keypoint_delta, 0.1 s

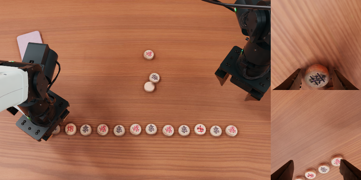R 226 623 312, 0 100 -1, 80 0 -61, 57. L -200 692 244, -1 100 0, 55 0 83, 34. Camera 707, 0 90 44, 100 0 0

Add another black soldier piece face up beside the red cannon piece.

R500500500497500503504500497 L500493498502498512497501504
